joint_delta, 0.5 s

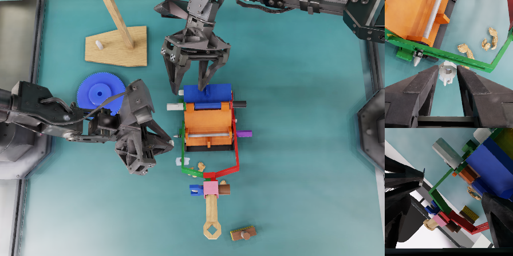R joints -28 38 -14 50 80 12, 89 32 117, -71 30 -64, 29 -70 -65, 70. L joints -4 -3 54 -14 -6 -15, -30 79 96, -4 -72 -70, -88 -30 36, 16. Camera -156 -7 792, 22 4 -97, 0 -100 -5

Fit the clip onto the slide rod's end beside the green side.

R500502500503500496501 L481544543486269673484
